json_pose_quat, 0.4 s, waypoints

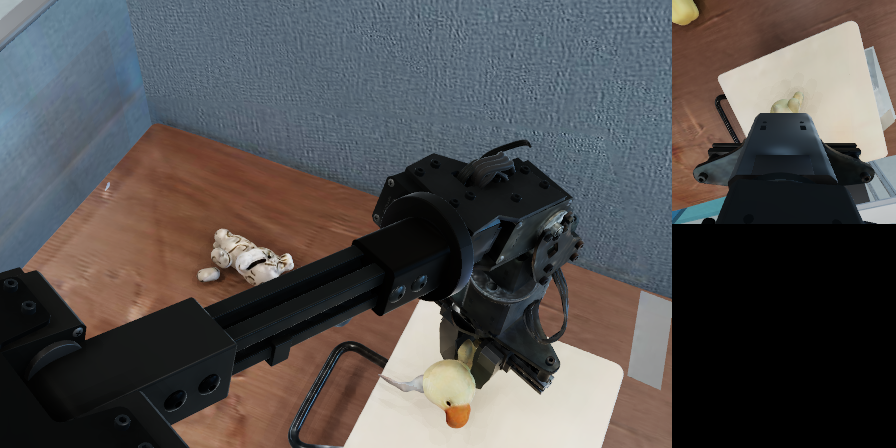R 352 -118 146, 5 7 -100, -31 -95 -9, 16. Camera 35 -191 633, 58 31 -75, 48 -88 0
{"arm": {"position": [0.352, -0.118, 0.146], "rotation": [0.041, -0.986, 0.158, -0.018], "gripper": 0.016}}

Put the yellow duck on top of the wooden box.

{"arm": {"position": [0.331, -0.186, 0.134], "rotation": [0.042, -0.988, 0.147, -0.021], "gripper": 0.000}}
